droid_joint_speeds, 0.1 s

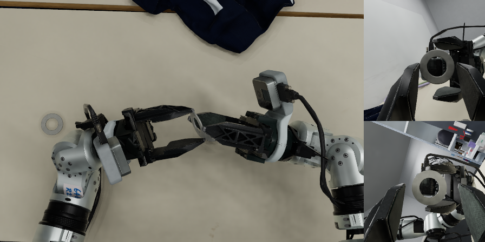R joints -48 -28 13 34 84 60 61, 305 -19 156, 19 91 37, 32 30 -90, 52. L joints -44 21 -22 37 -40 -50 -68, 303 -1 158, 13 -92 36, -87 -28 -41, 35. Camera 241 10 683, 13 0 -99, -3 -100 0

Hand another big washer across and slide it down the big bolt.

[-0.01, 0.00, 0.02, 0.02, -0.01, -0.01, 0.02, 0.36, 0.01, 0.02, 0.00, -0.03, 0.00, 0.02, 0.02, 1.00]
